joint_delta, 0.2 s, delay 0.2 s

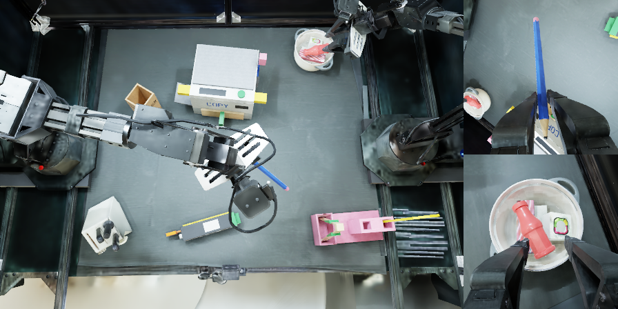R joints -80 1 43 60 43 -109, 312 -287 75, 17 62 -76, 97 -25 1, 38. L joints -14 17 -21 12 71 41, -76 -45 250, 9 -42 -90, -51 76 -40, 10. Camera -236 -4 906, 25 0 -97, -1 -100 0

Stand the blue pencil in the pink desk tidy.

R500478494472517539501 L500500500500500500490
